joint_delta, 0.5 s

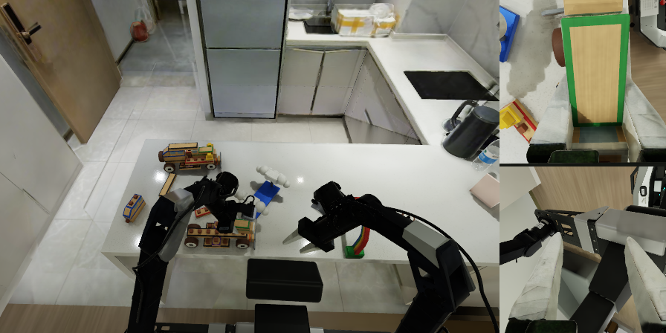R joints 33 103 -83 52 30 49, 233 -73 230, -8 58 -81, -22 -80 -55, 49. L joints -28 123 -94 49 -16 67, 342 109 132, 0 -35 -94, -100 9 -4, 31. Camera -76 50 957, 64 2 -77, 4 -100 1

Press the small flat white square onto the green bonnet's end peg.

R500500499500500500501 L506530490509539453469
